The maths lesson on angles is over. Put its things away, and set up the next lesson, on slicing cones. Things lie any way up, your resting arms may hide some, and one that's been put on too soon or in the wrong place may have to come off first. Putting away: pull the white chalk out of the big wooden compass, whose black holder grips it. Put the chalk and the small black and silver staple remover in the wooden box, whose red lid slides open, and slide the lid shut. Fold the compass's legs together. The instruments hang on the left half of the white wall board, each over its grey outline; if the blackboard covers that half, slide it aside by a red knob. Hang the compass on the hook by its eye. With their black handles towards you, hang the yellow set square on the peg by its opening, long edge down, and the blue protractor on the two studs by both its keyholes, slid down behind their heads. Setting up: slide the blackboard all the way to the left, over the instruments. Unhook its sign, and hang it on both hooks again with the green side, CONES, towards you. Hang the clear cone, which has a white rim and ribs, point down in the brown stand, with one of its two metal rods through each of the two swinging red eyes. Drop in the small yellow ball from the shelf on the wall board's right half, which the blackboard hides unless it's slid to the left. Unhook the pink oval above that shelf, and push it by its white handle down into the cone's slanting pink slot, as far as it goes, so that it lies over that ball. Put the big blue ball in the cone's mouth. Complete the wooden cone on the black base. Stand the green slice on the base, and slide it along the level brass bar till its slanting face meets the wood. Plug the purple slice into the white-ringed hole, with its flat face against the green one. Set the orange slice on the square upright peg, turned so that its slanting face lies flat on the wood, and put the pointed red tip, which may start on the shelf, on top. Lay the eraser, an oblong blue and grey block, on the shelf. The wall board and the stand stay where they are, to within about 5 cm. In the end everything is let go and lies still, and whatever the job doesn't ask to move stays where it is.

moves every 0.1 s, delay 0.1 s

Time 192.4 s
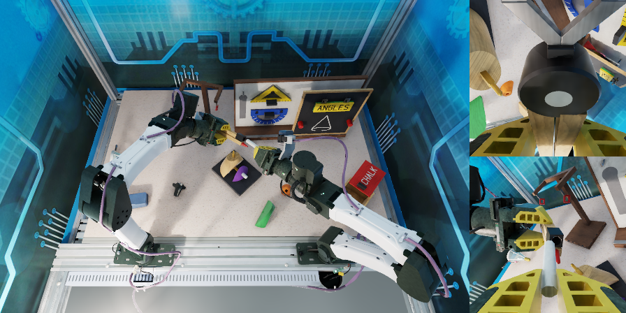C560 R520673360433518572566558547010 L497685382575559530532428562026

R508504491 L491507510500494503490
R507508492498499498490 L493506508500495502490
R508509491497499497491 L494505507500496502490
R508511491497499497491 L496505505499497501490
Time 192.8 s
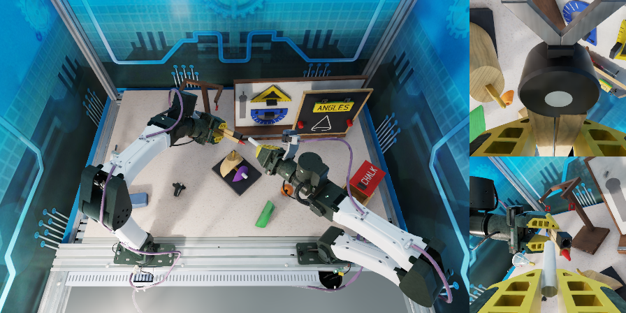C560 R521669358432514572564559549010 L495686385572561533532429562026

R508511491497499497490 L497505504
R506512493497499497491 L497504504
R505515495497499496490 L498504504
R504517496496499496490 L498504503
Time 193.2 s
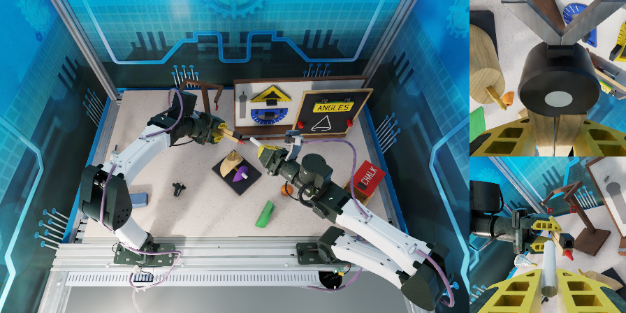C560 R522667357432512572564559550010 L494687385571562534532429563026

R504517496496499496490 L498504503
R504517496496499496490 L498503503
R503517495496499496490 L498503503
R503517495496499496490 L498503503
R502516496497499496490 L498503503
R503516497497499497490 L498503503
